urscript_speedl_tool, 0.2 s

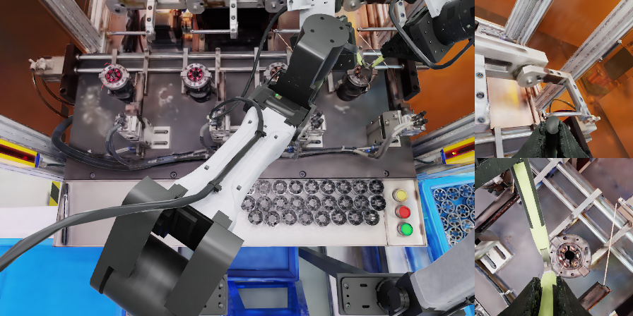R 263 421 298, -39 89 22, 69 13 71, 14. L 178 413 341, 52 24 82, 77 -55 -33, 9. Camera 636, -2 97 23, 100 2 0

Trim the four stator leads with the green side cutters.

speedl(in_tool([0.002, 0.001, -0.007, 0.00, 0.01, -0.03]), a=5) # right
rq_move(236) # right
speedl(in_tool([0.005, 0.000, 0.001, -0.01, 0.03, -0.01]), a=5) # left
rq_move(255) # left
